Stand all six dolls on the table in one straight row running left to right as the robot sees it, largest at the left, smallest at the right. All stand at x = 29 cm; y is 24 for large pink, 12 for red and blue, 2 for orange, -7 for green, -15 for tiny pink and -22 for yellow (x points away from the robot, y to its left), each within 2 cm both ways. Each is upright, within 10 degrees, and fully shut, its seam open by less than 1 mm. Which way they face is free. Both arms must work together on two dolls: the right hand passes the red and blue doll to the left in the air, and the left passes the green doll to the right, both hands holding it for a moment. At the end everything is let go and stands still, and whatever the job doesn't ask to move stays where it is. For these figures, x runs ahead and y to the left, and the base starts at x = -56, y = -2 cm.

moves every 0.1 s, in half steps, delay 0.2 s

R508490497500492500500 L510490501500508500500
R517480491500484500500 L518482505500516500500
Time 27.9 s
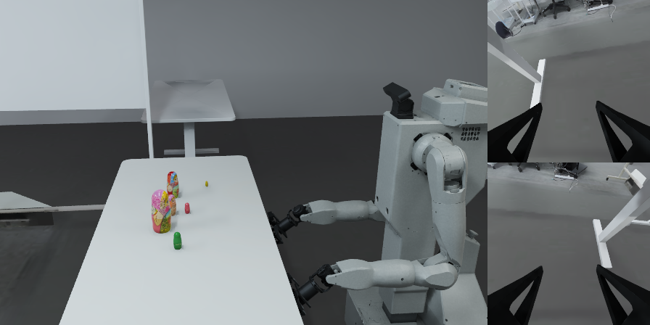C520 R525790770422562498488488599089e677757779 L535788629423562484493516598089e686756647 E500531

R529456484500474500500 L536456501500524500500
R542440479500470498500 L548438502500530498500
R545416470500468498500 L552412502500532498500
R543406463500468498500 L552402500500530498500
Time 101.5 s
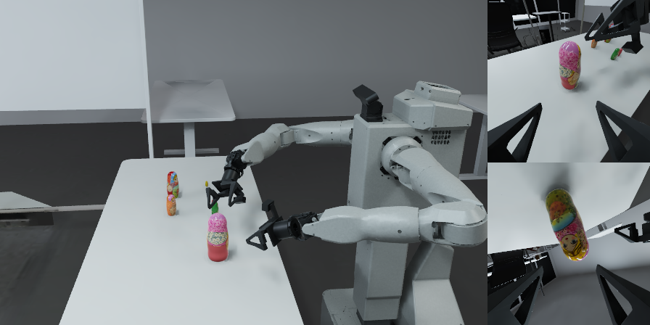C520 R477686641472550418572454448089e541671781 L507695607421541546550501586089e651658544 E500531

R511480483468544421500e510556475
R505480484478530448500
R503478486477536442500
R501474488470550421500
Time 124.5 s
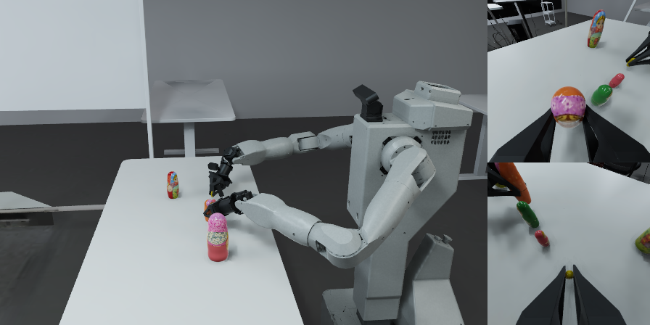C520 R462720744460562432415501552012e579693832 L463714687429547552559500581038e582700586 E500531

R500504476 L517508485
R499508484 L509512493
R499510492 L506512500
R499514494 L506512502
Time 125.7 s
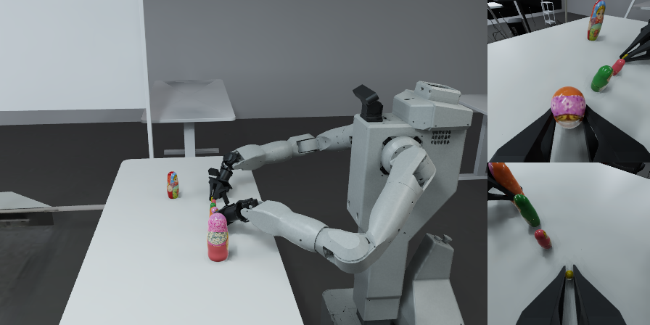C520 R462725740460561432414500551012e579695831 L468719684429546553560500580038e587702582 E500531

R498502496 Le502510504
L502506502
L502500504
hold
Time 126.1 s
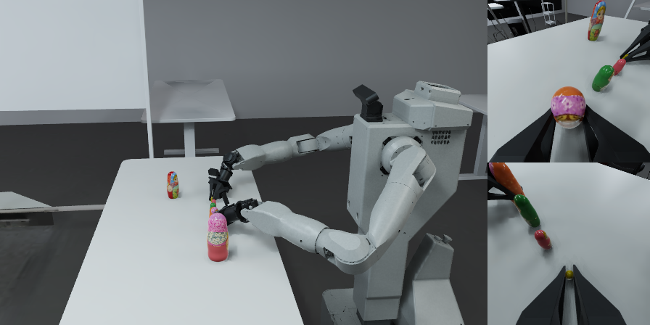C520 R462725739460561431414500550012e579695830 L467719684429546553560500580038e587702583 E500531

hold
hold
hold
R500500500500500500528 L500500500500500500531
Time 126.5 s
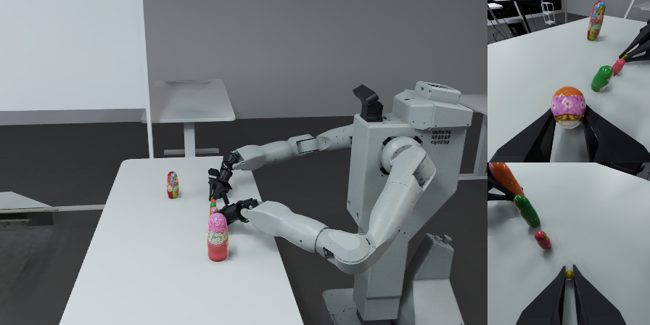C520 R462725739460561431414500550012e578695830 L467719684429546553560500580038e587703583 E500531

R500500502500500500528 L500500500500500500531
R505494508500500500523 L509494493500500500522
R509486515500500500505 L515488487500500500505
R508476523 L526482478
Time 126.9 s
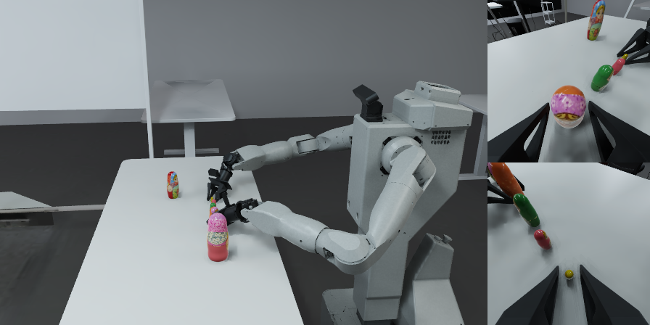C520 R462725739460561432414500550038e579695831 L468720684429546553560500580067e588702582 E500531

R505466535 L529478468
R492450546498506502500 L535472469500500502500
R482442553496512502500 L540470473502502502500
R485452537496510504500 L532480483
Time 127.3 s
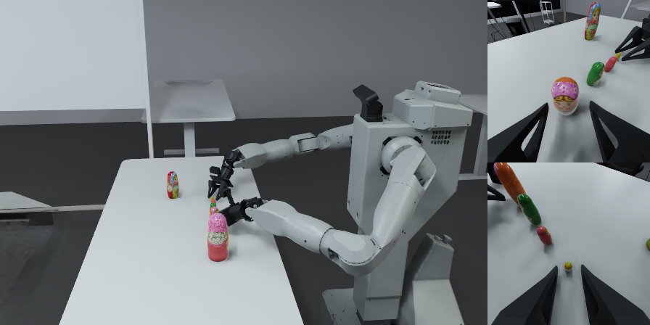C520 R463722744459561432414500551039e581694833 L474716681429546554561500580068e591701578 E500531

R479454536498512504517 L529478494502506502500
R475452538496516504517 L534472507504510504500
R470448542494518505510 L537470513505510506500
R468448546494518505513 L538464521507514507510e517502489
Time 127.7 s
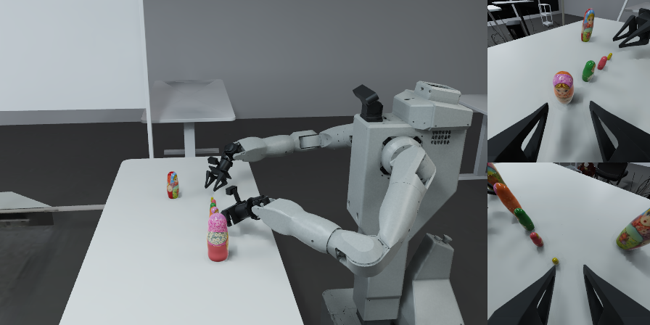C520 R459713751452558434419500559054e582691836 L480712680431545557564500577068e595699574 E500531

R466452545496520504512 L542464532507518507510
R462456541496520504517 L545466544509518509513
R463456537496518504511 L544466550509520509509
R459454535494518503508 L540466553509520509509
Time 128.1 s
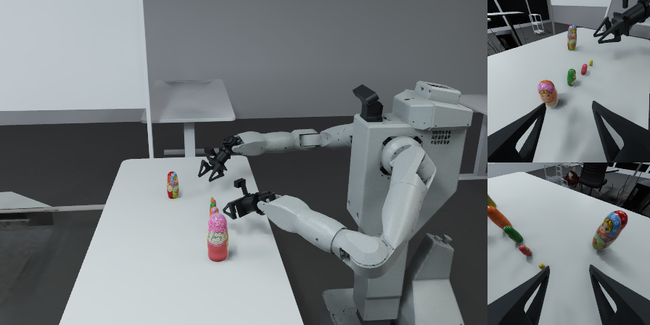C520 R452704760441553440428498570071e582690836 L488704687436538567572499569080e597699572 E500531

R455456528494518503500 L534468555509520509506
R450456520494516505500 L531468563509520509500
R449460514494514505500 L527468564509518509500
R467472505496508504500 L516476544505512506500
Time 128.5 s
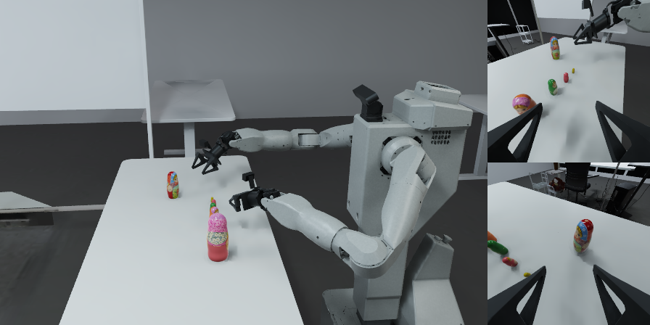C520 R443697767432550447438499578078e580690834 L495699697444531577581499559088e596700573 E500531

R472484496496504502500 L509482537504508504500e486516523
R468490495 L505486539502506502500e484520527
R466488493498504502500 L506490543504504502500
R479486492 L507494531
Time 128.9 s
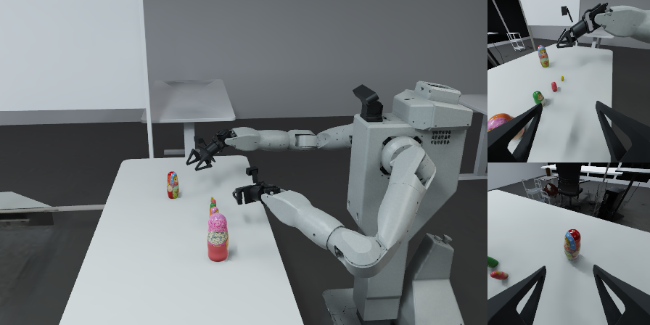C520 R436695769428548450442500582078e576690831 L498695705448526581584501554088e593702577 E500531

R485492491e487488493 L498500520
R485496489e486486495 L491502513
R483492493 L489500511
R484486495 L491500513
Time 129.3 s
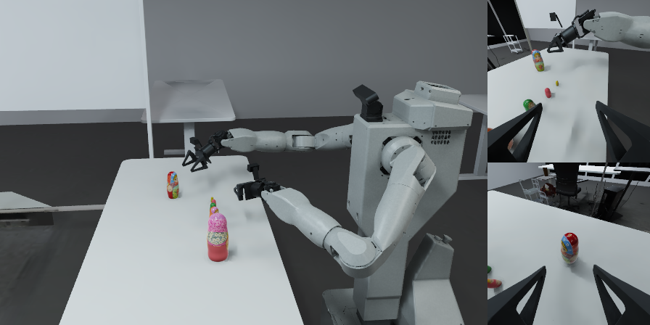C520 R433697766429549450443500582078e573690828 L498695710450525583585500552088e590704581 E500531

R487490491 L491500511
R487496489 L489498511
R487498489 L491498511
R491494491 L493496509
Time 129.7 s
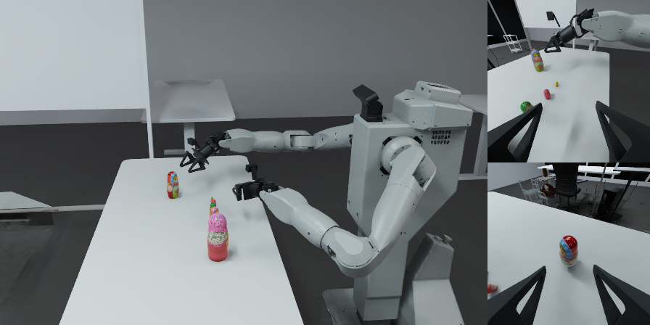C520 R430697766428548451443500582078e571690826 L497696713450525583585500552088e589705583 E500531

R495488494 L496496504
R498486498 L496498498
R498488500 L496496498
R498488500 L496498498
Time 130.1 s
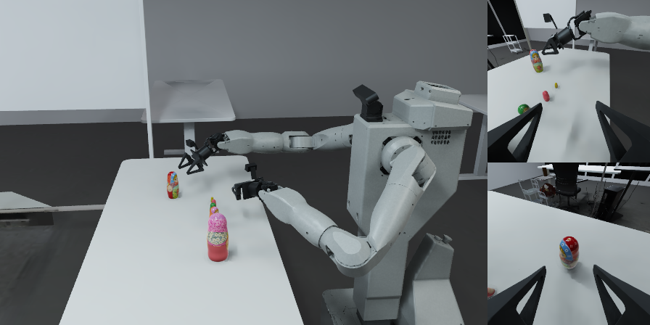C520 R429698764428548450443500582078e570690825 L497696714450525583586500552088e588706584 E500531

R500490500 L496498498
R500494500
hold
hold
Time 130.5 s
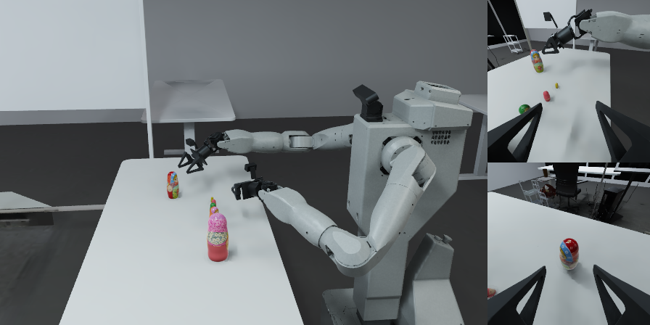C520 R429697764428548450443500582078e569690824 L496696714450525583585500552088e588706584 E500531

hold
R479510484
R458522468
R445532455
R452534446
R469520463
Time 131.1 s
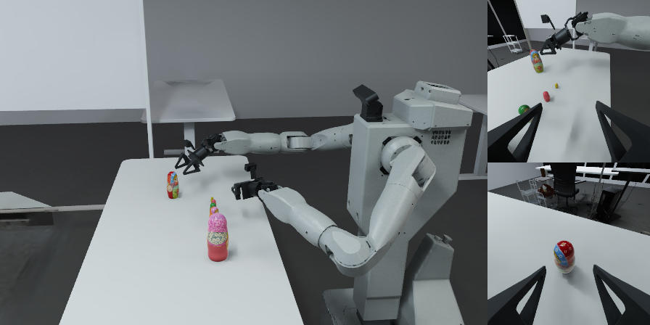C520 R422701763427548451444499583078e566690820 L496696714450525583586500552088e588706584 E500531

R474510474
R473512484
R479508492
R493504491500500500460
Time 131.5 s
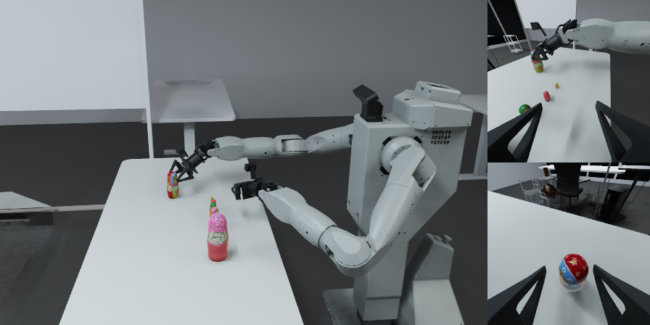C520 R416704756428547450443500582078e560691812 L496696714450525583585500552088e588706584 E500531

R500502494500498500460
R500500498500500500469
R500502500500500500488
R500502498500500500490
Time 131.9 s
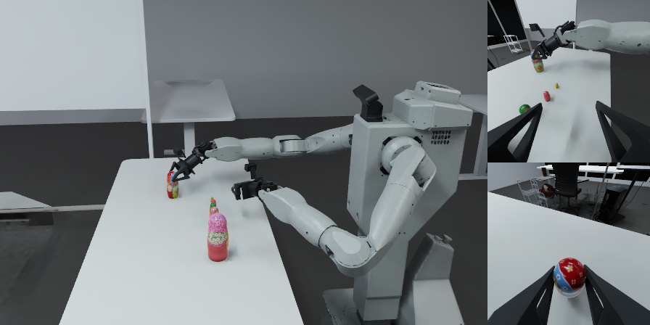C520 R415705755428548450443500582045e559691811 L496696714450525583585500552088e588706584 E500531

R500502500500500500490
R500500498500500500490
R500492498
R500482500
R500464498
R498444500
R498454502
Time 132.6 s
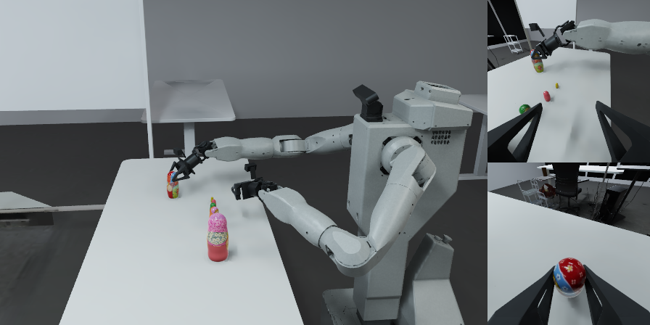C520 R415704755428548450443500582045e559690811 L496696714450525583585500552088e588706584 E500531

R498474504
R500496504
R501504506
R502506504
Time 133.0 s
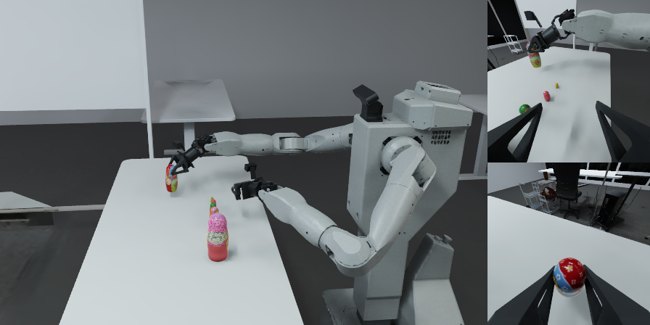C520 R415696754427546449443499582045e558688811 L496696714450525583585500552088e588706584 E500531

R502504504
R500502504
R500500502
hold
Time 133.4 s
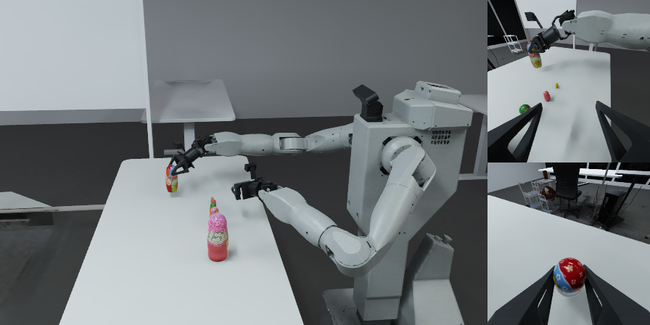C520 R415697754427547450443500582045e558688811 L496696714450525583585500552088e588706584 E500531

hold
R510496497
R523494494
R543492486500496500490
R558492483
R566492479500490500490
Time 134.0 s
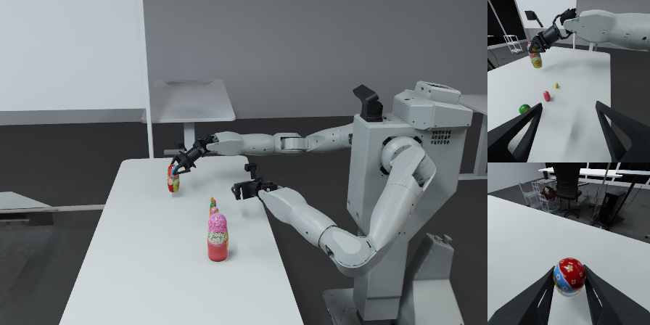C520 R419695753428547449442500582045e560689814 L496696714450525583585500552088e588706584 E500531

R568494480500484500490
R566492479500478498490
R566488481502478500490
R564490481502478500490
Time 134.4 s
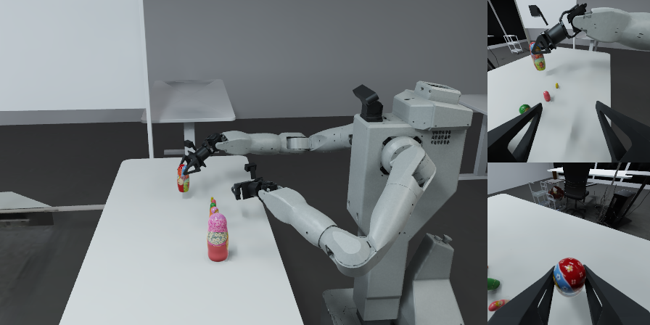C520 R432694748434547442434501575045e566690821 L496696714450525583585500552088e588706584 E500531

R564488477500478502490
R564492477500478500490
R564496475502476500490
R564494475502476502490
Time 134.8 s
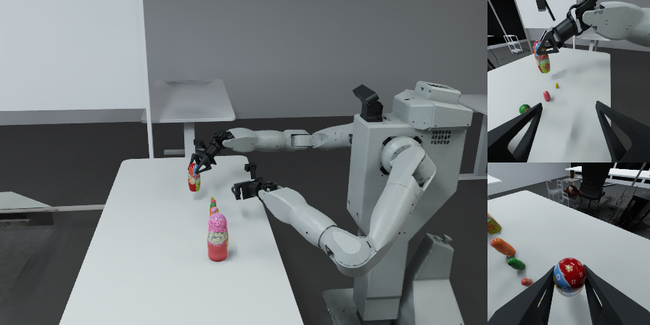C520 R445691743444548432423501564045e571688827 L496696714450525583585500552088e588706584 E500531

R562488475500478504490
R562488475500478502490
R562494475500476500490
R562496473502478502490
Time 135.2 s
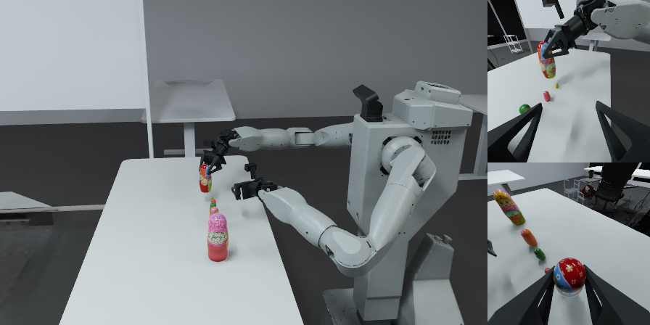C520 R458690738456547424414501550045e574686832 L496696714450525583585500552088e588706584 E500531

R560494473502480502490
R563492471500486502490
R561494471500492502490
R540500481
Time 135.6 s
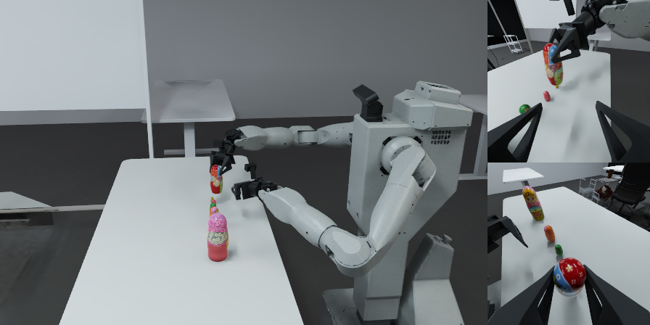C520 R470689732467548419408500538045e577685835 L496696714450525583585500552088e588706584 E500531

R535502485
R533498485
R540500483
R527502486
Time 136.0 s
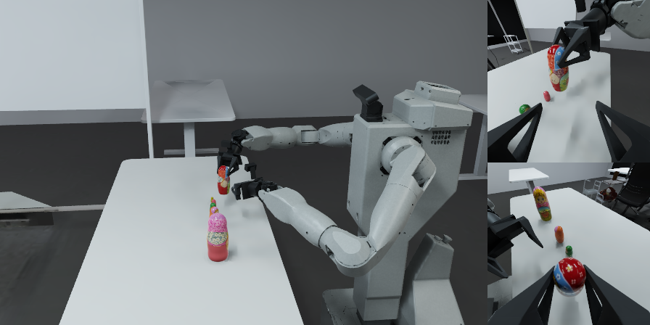C520 R478688728467547418407500537045e580685837 L496696714450525583585500552088e588706584 E500531

R519502490
R519500492
R519498492
R519500492
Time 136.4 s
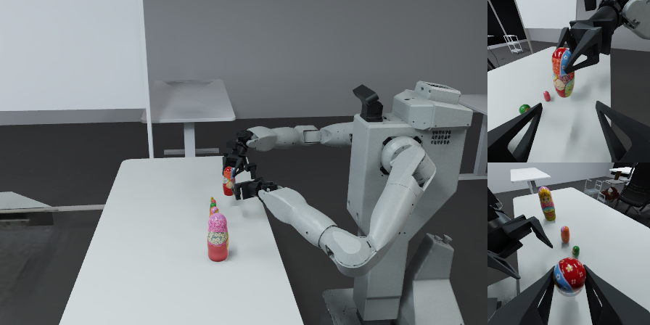C520 R483688726468547418407500537045e582686838 L496696714450525583585500552088e588706584 E500531

R515500493
R515500493
R513500493
R513498493
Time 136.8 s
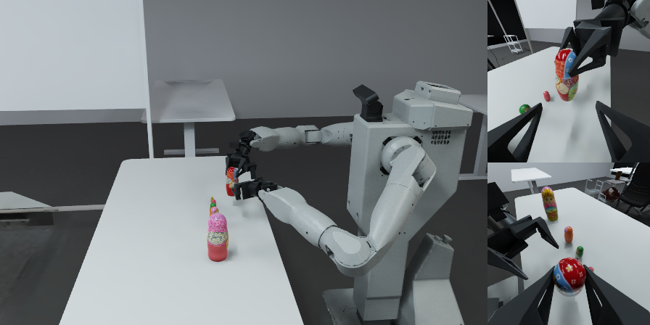C520 R486689724468548418407500536045e583686839 L496696714450525583585500552088e588706584 E500531

R508500497
hold
hold
hold
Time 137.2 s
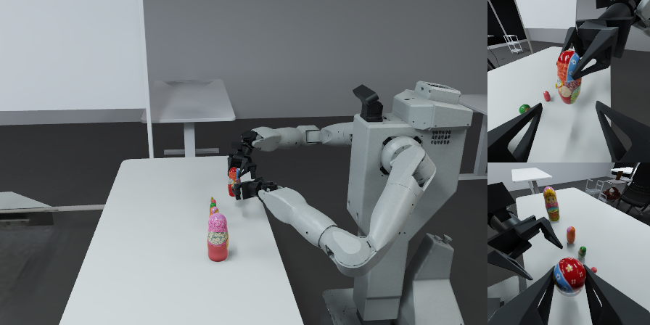C520 R488689723468548418407500536045e584686839 L496696714450525583585500552088e587706585 E500531

hold
L488510523
L476516544
L480512543
L488506543
L485506535
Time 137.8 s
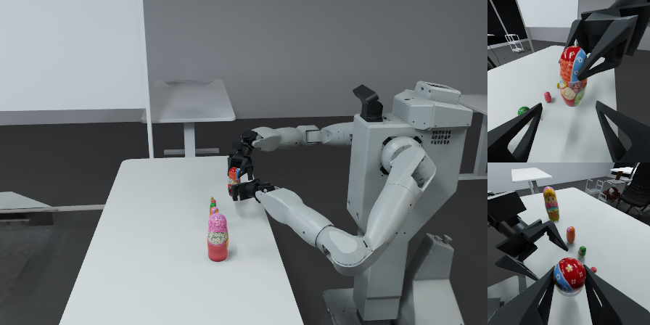C520 R488689723468548418407500536045e584686839 L493700719449526582585500553088e585707588 E500531

L480506528
L484502527
L492502523
L494504520
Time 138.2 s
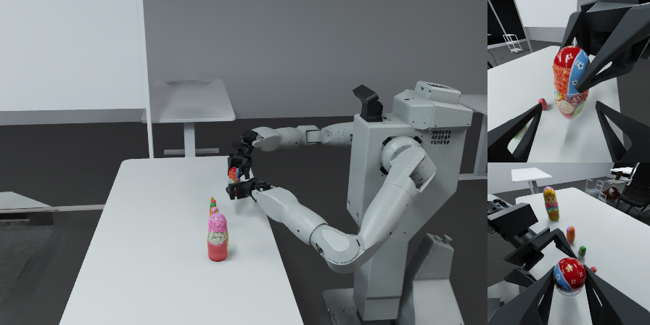C520 R488688724468547418407500536045e584686839 L490700724449525582585500552088e581708594 E500531

L495504516
L493502515
L491502515
L493502515
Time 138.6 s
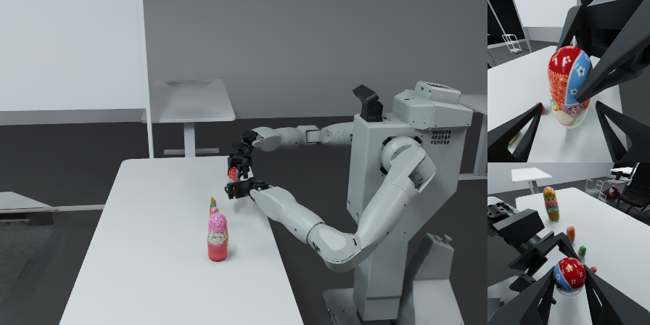C520 R488688724468547418407500536045e584686839 L488701727450525583585500552088e579709597 E500531

L495502514
L499500508500502500460e499510512
L500498504500502500460
L502502504500500498469
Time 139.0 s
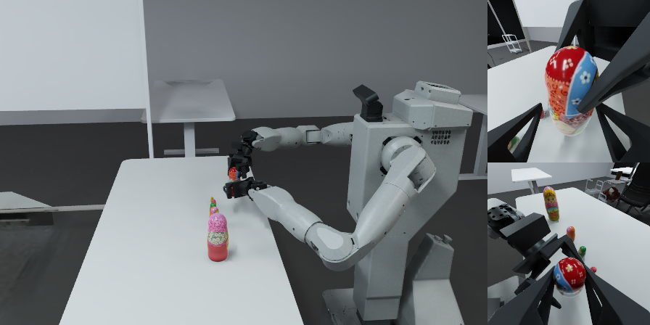C520 R488688724468547418407500536045e584686839 L487702729449525582585501552075e578709599 E500531

L500504500500500498489
L502506500500500498492
L502504500500500498493
L500504500500500500493
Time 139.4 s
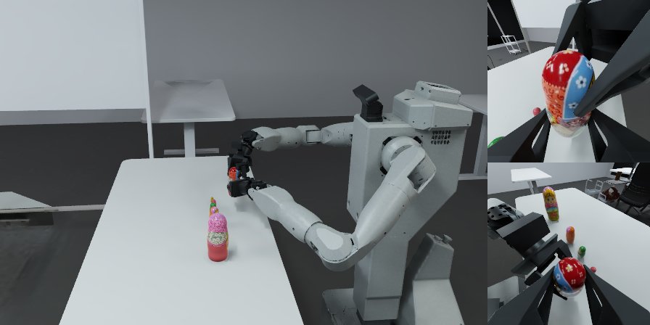C520 R488689724468548418407500537045e584686839 L487701730450525583586500551052e578710599 E500531

L500504500
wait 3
R500498500500500500529 L500500500500500500460
R500498500500500500529
R500498504500500500521
R502498504
R503496508 L507496489
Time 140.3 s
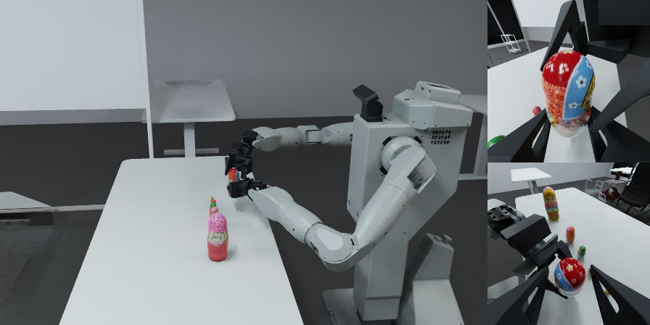C520 R487688724468548418407500537072e584686840 L487702729450525583586500551051e579710599 E500531

R505494512 L514498477
R507492517 L518506453500496500490
R507492517 L517512435500494500490
R507492517 L510518423500486500490
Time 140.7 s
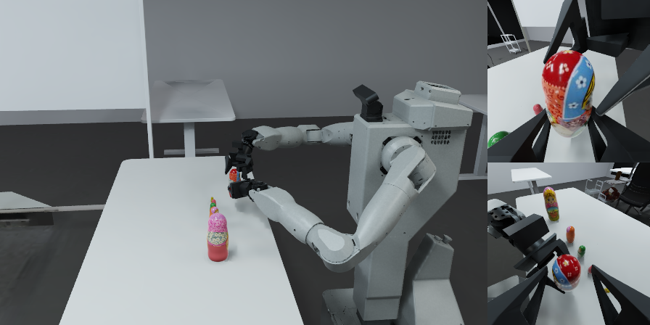C520 R488687726468548418407500537072e585685841 L489702726450525583586500552051e582710596 E500531

R507492517 L505522418498480498490
R507492517e511480515 L504522422500476498490
R507494517e511480515 L506520428500474500490e557526471
R505490518 L502520428500474500490e556528477
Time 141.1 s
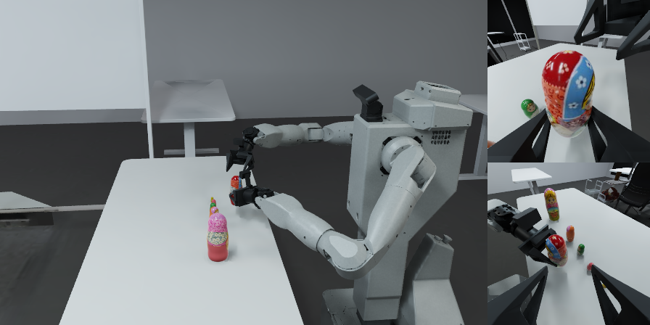C520 R490686728468548418407501537072e587683843 L490705711439526575578501563051e590712588 E500531

R503482518 L502524430500474498490
R506484519 L496526427500472498490
R506486519 L492518427500472498490
R508486523 L486510427500472500490
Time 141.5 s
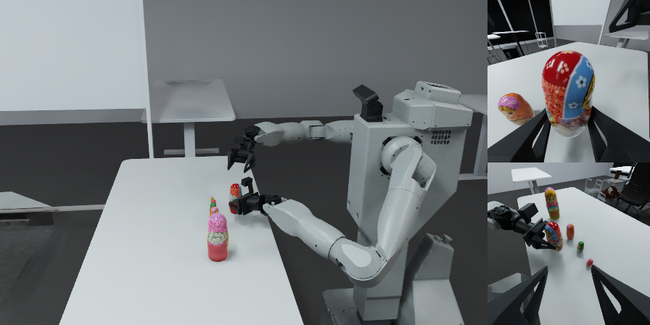C520 R491685732468548418407501537072e589680845 L488709697426526561564501577051e599715583 E500531

R508484525 L486510429500474500490
R510482527 L482508430502474500490
R510484527 L478508430502472500490e524518502
R510484527 L473508434500472500490e519522510
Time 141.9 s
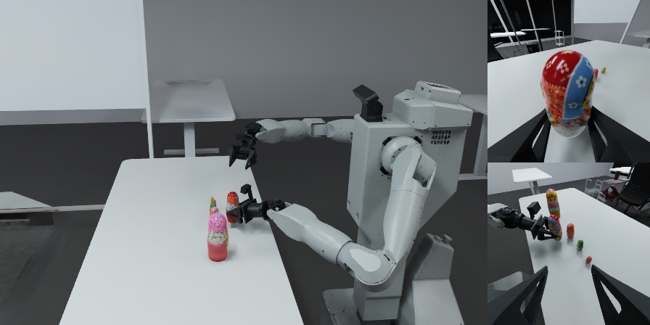C520 R492682736468548418407501537072e592678848 L484710682415526545547501588051e605717580 E500531

R508484527 L471512437500472498490
R508484525 L464508445500476498490
R508486525 L462506449502478500490
R507490515 L473500466502486500490
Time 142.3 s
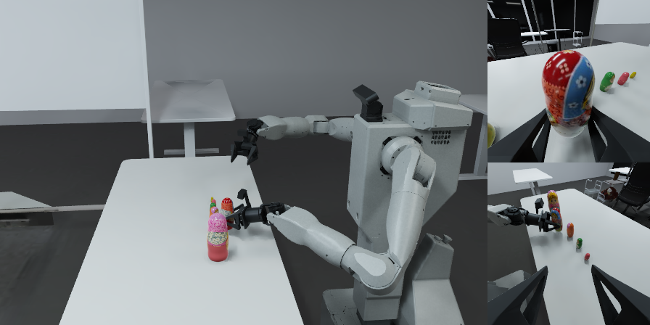C520 R494679741468548418407501537072e596675850 L479712668407526528529501596051e608719581 E500531

R505492512 L476504476502492500490
R505492508 L474506478500494500490
R503492508 L474504478
R501494508 L479500484
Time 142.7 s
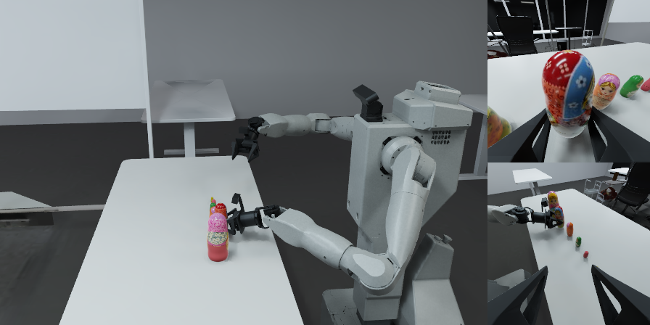C520 R495677743468548418407501537072e598673852 L473713661406526520521500598051e607720582 E500531

R502496504 L489502491e499508508
R500496502 L492508495e503510508
L496516500502498500490
R502498500 L498522502
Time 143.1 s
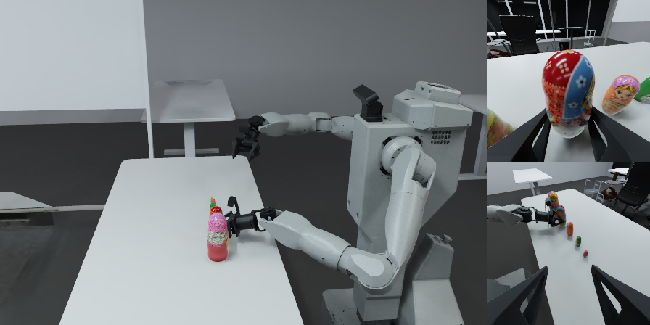C520 R496677745468548419407501537072e599672852 L470713658405525518519501598051e607721583 E500531

R500496502 L500518504
L498512502
L500512502
L500510502
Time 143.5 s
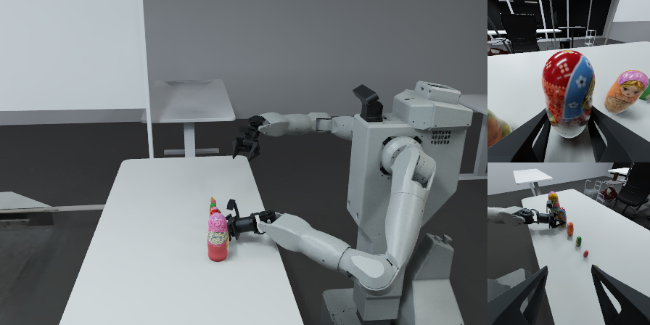C520 R496677744468548418407501537072e599672852 L470717658405526518519500598051e607722584 E500531

L500508502
L500506502
L500504500
L500504500
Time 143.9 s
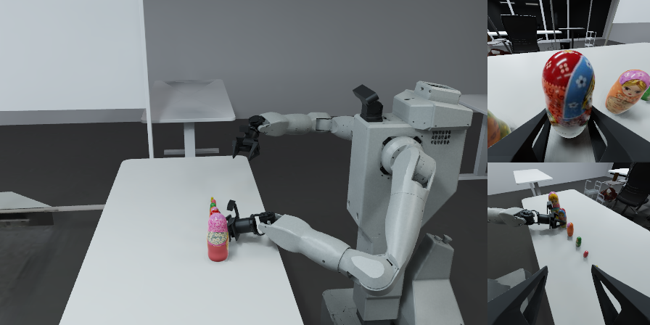C520 R496676745468548418407500537072e599672852 L469717658405525518519500598051e607722584 E500531

L500504500
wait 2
L502502500500500500533
L502502500500500500533
L512500499500500500528
L522492496500500500509
L533486493
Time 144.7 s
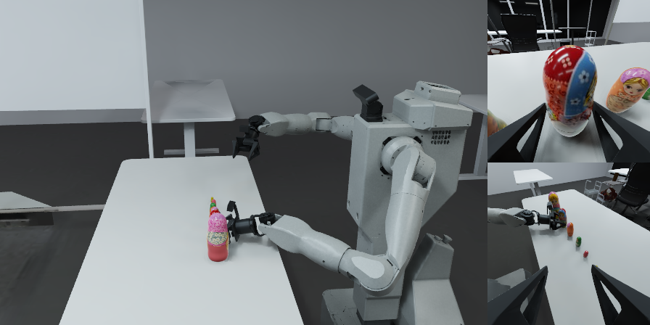C520 R496676745468548418407500537072e599672852 L470719658405525518519500598082e608722584 E500531

L541484491
L543480488
L545478488
L553458488
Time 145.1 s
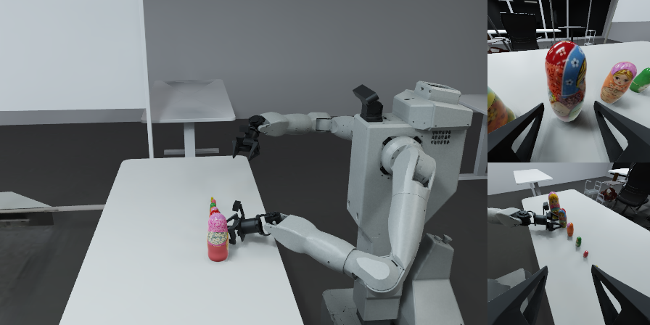C520 R496676745468548418407500537072e599672852 L477717657405526518519500598082e613721580 E500531

L557436487
L549416488
L539412491e509488485
L520446496e504498496
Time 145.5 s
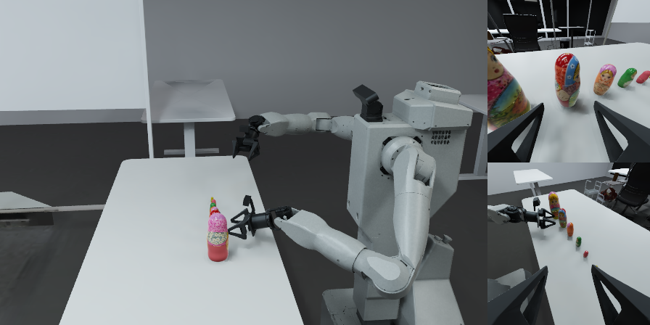C520 R496676745468548418407500537072e599672852 L487708655405527518519499598082e617719576 E500531

L508478503
L505506508
L502502504
L502496502
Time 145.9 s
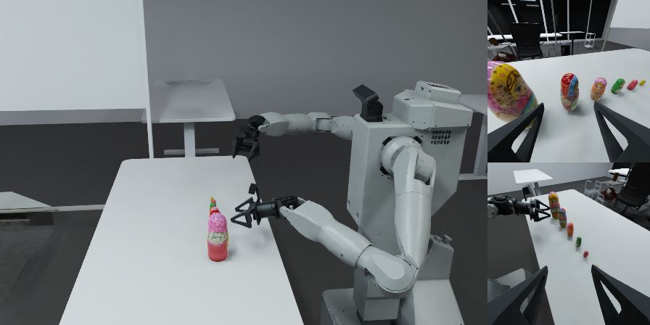C520 R496676744468548418407500537072e599672852 L489700655405525518519500598082e618717574 E500531

L500494502
L500496500
L500496500
hold
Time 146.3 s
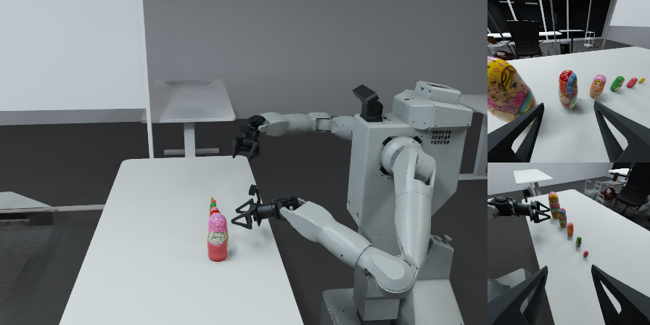C520 R496676744468548418407500537073e599672852 L490701655405526518519500598082e618718574 E500531

hold
hold
hold
hold
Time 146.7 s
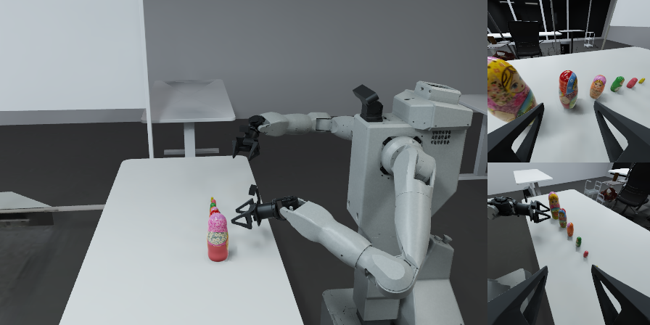C520 R496676744468548418407500537073e599672852 L490701655405526518519500598082e618718574 E500531

hold
hold
hold
hold
